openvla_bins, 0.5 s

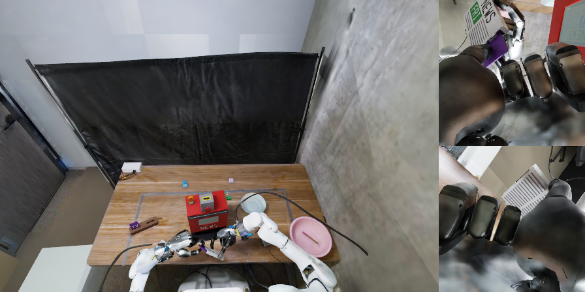R -9 553 1092, -47 85 -24, 44 -1 -90, 64, tips -3 -121 247, -4 -201 248, 13 -140 144, 30 -147 140, 45 -146 122. L -82 511 1058, 88 39 27, 33 -91 24, 3, tips -33 152 232, -35 162 231, -17 145 148, 0 151 137, 18 158 128. Camera 1340, 1 -71 -71

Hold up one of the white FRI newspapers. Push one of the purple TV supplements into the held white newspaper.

128 128 128 128 128 128 55 128 128 128 128 128 128 128 128 128 128 128 128 128 128 128 134 132 131 128 128 128 0 128 128 128 128 128 128 128 128 128 128 128 128 128 128 128
